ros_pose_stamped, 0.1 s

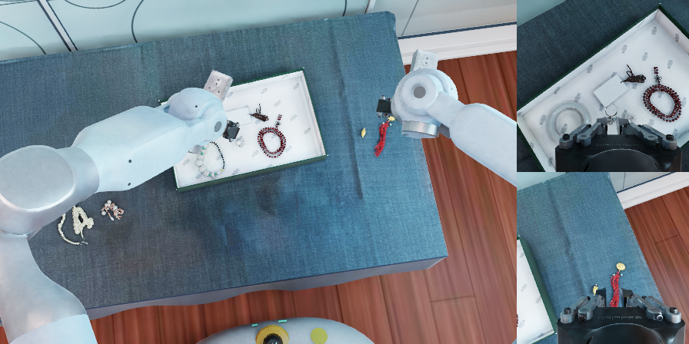R 544 -311 128, 27 -7 -96, -34 -94 -3, 20. L 588 32 69, 27 -15 -95, -54 -84 -2, 15. Camera 133 25 1274, 28 -4 -96, -14 -99 0
right_pose: {position: {x: 0.5437, y: -0.3113, z: 0.1280}, orientation: {x: 0.975, y: -0.173, z: 0.141, w: 0.011}}
right_gripper: {position: 0.0203}
left_pose: {position: {x: 0.5876, y: 0.0320, z: 0.0687}, orientation: {x: 0.948, y: -0.278, z: 0.150, w: 0.035}}
left_gripper: {position: 0.0145}

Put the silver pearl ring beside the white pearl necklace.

right_pose: {position: {x: 0.5437, y: -0.3116, z: 0.1280}, orientation: {x: 0.975, y: -0.173, z: 0.141, w: 0.010}}
right_gripper: {position: 0.0200}
left_pose: {position: {x: 0.5833, y: 0.0421, z: 0.0691}, orientation: {x: 0.952, y: -0.264, z: 0.150, w: 0.035}}
left_gripper: {position: 0.0082}
